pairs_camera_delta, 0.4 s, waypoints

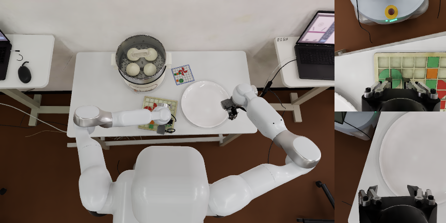R 346 8 1328, -1 30 95, -33 -90 28, 70. L -12 69 1417, 2 15 99, -99 -16 5, 24. Camera 1396, 1 -30 -95

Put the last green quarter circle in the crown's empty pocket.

R: position x=+0 y=+0 z=+0 rotation rx=-0.1 ry=+0.0 rz=+0.1 | L: position x=+0 y=-1 z=+2 rotation rx=+0.1 ry=-0.2 rz=-0.3 grip=+13
